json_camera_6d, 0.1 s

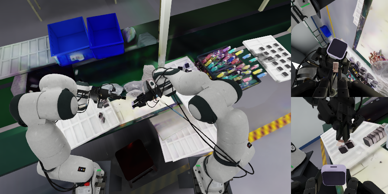R -84 54 1114, -86 47 20, -9 -52 85, 47. L -153 6 1097, 96 18 20, -18 -13 97, 13. Camera 1147, -2 -51 -86
{"right": {"position": [-0.084, 0.054, 1.114], "rotation": [-0.503, -0.711, -0.491, -0.090, -0.522, 0.848], "gripper": 0.047}, "left": {"position": [-0.153, 0.006, 1.097], "rotation": [-0.199, 0.976, 0.094, -0.183, -0.131, 0.974], "gripper": 0.013}}

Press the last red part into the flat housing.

{"right": {"position": [-0.112, 0.046, 1.115], "rotation": [-0.459, -0.714, -0.529, -0.107, -0.546, 0.831], "gripper": 0.008}, "left": {"position": [-0.157, 0.007, 1.087], "rotation": [-0.170, 0.979, 0.108, -0.176, -0.138, 0.975], "gripper": 0.000}}
